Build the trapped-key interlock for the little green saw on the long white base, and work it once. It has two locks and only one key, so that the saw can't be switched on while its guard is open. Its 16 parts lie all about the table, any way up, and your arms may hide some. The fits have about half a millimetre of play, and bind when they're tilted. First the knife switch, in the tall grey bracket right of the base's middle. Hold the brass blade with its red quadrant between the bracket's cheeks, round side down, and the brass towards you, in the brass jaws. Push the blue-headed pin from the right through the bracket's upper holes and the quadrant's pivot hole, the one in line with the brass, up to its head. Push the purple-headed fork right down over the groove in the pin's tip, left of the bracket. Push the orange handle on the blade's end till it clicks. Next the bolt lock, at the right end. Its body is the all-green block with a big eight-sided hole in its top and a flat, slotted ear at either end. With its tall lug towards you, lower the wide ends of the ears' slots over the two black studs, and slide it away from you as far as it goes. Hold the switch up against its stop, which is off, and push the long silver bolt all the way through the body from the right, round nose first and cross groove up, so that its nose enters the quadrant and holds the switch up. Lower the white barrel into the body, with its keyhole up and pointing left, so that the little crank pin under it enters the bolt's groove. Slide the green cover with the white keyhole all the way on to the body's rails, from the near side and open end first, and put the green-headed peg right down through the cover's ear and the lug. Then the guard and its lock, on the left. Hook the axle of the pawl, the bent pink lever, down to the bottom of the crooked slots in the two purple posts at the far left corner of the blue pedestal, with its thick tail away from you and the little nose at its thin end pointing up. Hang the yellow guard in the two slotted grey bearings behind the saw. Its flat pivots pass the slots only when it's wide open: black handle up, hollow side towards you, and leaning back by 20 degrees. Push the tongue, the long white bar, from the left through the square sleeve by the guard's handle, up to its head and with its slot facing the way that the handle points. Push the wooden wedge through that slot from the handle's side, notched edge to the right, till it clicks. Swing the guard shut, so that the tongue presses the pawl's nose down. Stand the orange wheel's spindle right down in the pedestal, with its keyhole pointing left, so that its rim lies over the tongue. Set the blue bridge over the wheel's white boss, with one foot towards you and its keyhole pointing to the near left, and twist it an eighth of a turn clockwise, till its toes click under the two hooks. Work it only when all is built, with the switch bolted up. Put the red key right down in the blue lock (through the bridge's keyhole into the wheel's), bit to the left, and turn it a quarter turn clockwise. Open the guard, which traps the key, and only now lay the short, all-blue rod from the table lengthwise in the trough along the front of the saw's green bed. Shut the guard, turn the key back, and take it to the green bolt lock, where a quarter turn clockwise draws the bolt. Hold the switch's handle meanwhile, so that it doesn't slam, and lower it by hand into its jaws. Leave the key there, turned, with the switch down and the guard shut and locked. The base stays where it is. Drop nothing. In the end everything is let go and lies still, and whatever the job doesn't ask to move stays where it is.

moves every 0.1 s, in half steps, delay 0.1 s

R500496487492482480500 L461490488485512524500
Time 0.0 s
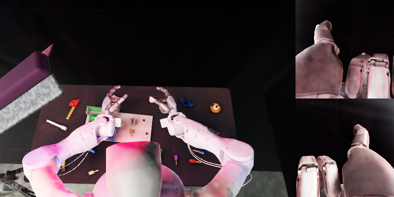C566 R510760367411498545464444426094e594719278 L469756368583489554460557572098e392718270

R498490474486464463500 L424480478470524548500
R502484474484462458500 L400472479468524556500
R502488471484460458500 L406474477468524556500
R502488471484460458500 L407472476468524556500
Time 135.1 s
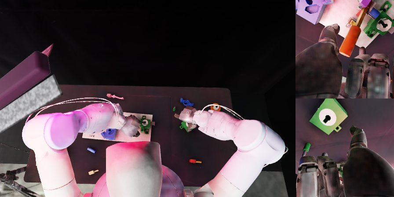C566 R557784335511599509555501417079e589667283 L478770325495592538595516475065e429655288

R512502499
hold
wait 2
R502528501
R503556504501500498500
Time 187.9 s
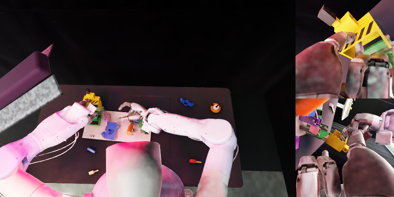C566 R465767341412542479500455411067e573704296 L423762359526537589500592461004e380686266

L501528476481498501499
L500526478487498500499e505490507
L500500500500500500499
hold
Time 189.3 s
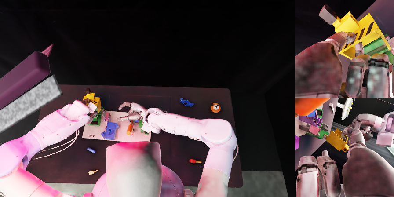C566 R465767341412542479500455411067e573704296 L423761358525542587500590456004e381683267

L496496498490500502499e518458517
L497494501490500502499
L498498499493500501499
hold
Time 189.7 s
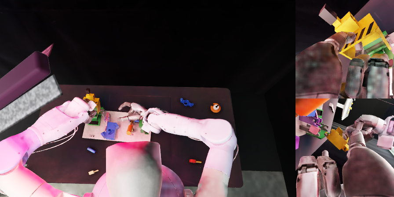C566 R465767341412542479500455411067e573704296 L422761358525549584499587450004e384678269

hold
hold
L499502502503500499499
L500506500
L501508498504500497499
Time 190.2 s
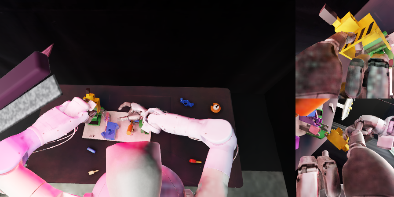C566 R465767341412542479500455411067e573704296 L422761358525548584499587450004e384677269

L500506500e510476507
L498508499504500497499e515470510
L501502503505500498499
L501506498504498497499
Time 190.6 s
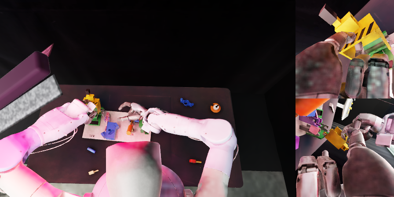C566 R465767341412542479500455411067e573704296 L422763357526546585501588453004e385675270

L500506500504500497499
L500506500504500497499e510486507
L500508500504498497499e511482508
hold
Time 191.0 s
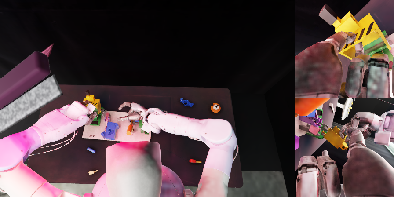C566 R465767341412542479500455411067e573704296 L422764357526543586503589455004e386674271

hold
hold
hold
L501502498
L501504498
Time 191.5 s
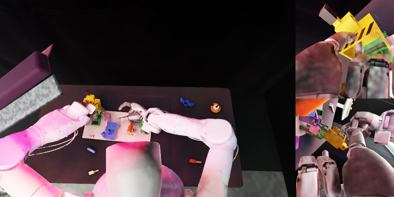C566 R465767341412542479500455411067e573704296 L422764357526542587503589455004e386673271

L499506497
L499506497
L499506497e511486508
L499506497e513484509
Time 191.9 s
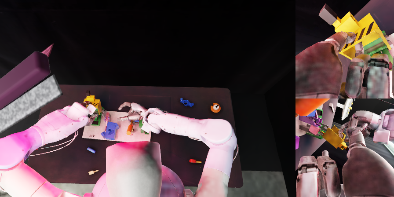C566 R465767341412542479500455411067e573704296 L422765357526542587503589455004e387673271

L501504498
L501506498
L500508496
L500500500
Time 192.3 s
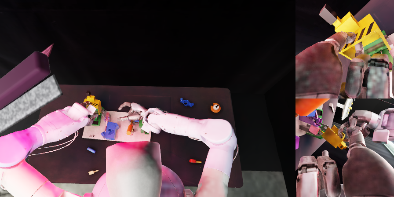C566 R465767341412542479500455411067e573704296 L423766357526542587503590456004e388671272

hold
hold
hold
hold
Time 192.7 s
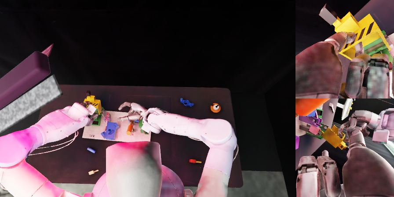C566 R465767341412542479500455411067e573704296 L423766357526542587503590456004e388672272

L500502500504502497499
L500500500506504497499
L498502499
L500506500
L501508498
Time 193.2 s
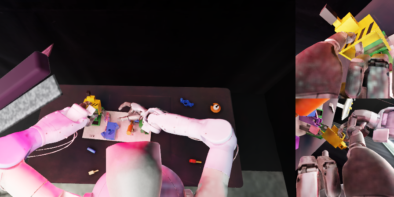C566 R465767341412542479500455411067e573704296 L423766357528539588504591458004e387672272

L500500500
L500500500
hold
hold
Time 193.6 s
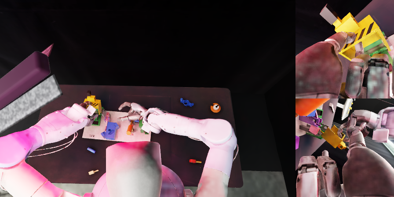C566 R465767341412542479500455411067e573704296 L423766357528539588504591458003e387672272

hold
L498500499504502497499
L496498498506502494499
L497498501505502496499
L498498504504502497499
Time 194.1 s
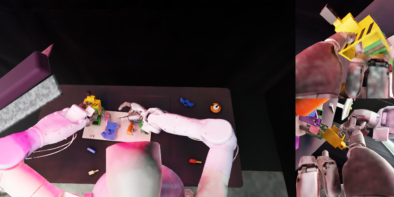C566 R465767341412542479500455411067e573704296 L423766357529537588506591460003e387672271

hold
hold
hold
hold
L499496502
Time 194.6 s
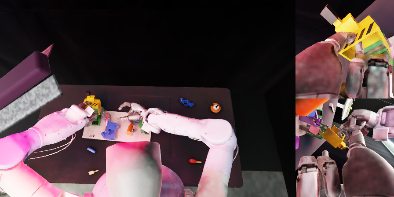C566 R465767341412542479500455411067e573704296 L423766357530536588506592460003e386673271

L499494502
L499494502
hold
hold
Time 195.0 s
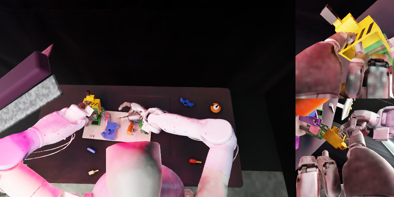C566 R465767341412542479500455411067e573704296 L422765358530536588506592461003e386672270

hold
hold
L503502499503502499499
L505502498505502498499
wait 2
